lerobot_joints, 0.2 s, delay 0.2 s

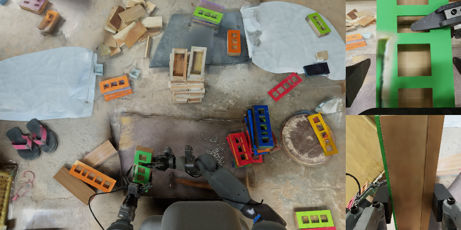R joints -53 73 -15 82 41 -23 -40, 341 195 220, 7 97 -22, 74 -20 -64, 38. L joints 109 -73 -29 -100 -13 -27 9, 317 211 194, 95 -25 -18, -25 -97 2, 100. Camera 72 49 1513, 37 1 -93, -1 -100 -1
{"right_j1.pos": -53.2, "right_j2.pos": 73.0, "right_j3.pos": -14.8, "right_j4.pos": 82.0, "right_j5.pos": 40.7, "right_j6.pos": -23.3, "right_j7.pos": -39.9, "right_grip.pos": 38, "left_j1.pos": 109.3, "left_j2.pos": -72.6, "left_j3.pos": -29.1, "left_j4.pos": -100.5, "left_j5.pos": -12.7, "left_j6.pos": -26.9, "left_j7.pos": 8.6, "left_grip.pos": 99}

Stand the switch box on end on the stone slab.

{"right_j1.pos": -53.1, "right_j2.pos": 73.0, "right_j3.pos": -14.8, "right_j4.pos": 82.2, "right_j5.pos": 40.9, "right_j6.pos": -23.1, "right_j7.pos": -39.9, "right_grip.pos": 0, "left_j1.pos": 110.2, "left_j2.pos": -72.5, "left_j3.pos": -29.3, "left_j4.pos": -100.4, "left_j5.pos": -12.9, "left_j6.pos": -27.6, "left_j7.pos": 8.8, "left_grip.pos": 100}
